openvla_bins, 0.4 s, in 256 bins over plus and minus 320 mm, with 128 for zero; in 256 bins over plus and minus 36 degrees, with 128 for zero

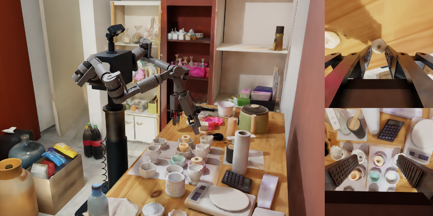R 179 111 1513, 39 89 24, -20 34 -92, 79. L 92 97 2054, -1 94 35, -62 27 -74, 30. Camera 851, 0 -94 -34

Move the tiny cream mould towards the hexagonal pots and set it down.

128 128 128 128 128 128 255 129 134 130 128 128 128 75
